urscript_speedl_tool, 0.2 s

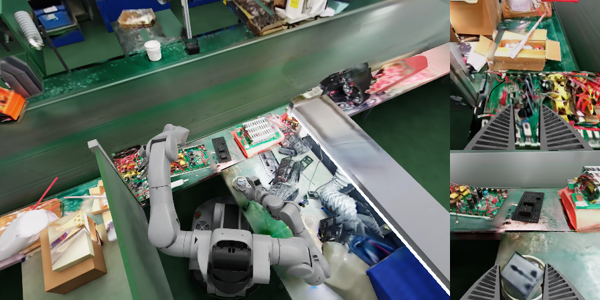R 111 1270 638, -39 61 69, 87 1 49, 60. L -454 1226 667, -61 73 -31, -45 0 89, 34. Camera 1346, 1 83 56, 100 -1 0

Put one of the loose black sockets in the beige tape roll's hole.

speedl(in_tool([-0.002, -0.003, 0.073, 0.01, -0.03, 0.00]), a=5) # right
rq_move(136) # right
speedl(in_tool([0.000, 0.000, 0.000, 0.00, 0.00, 0.00]), a=5) # left
rq_move(179) # left
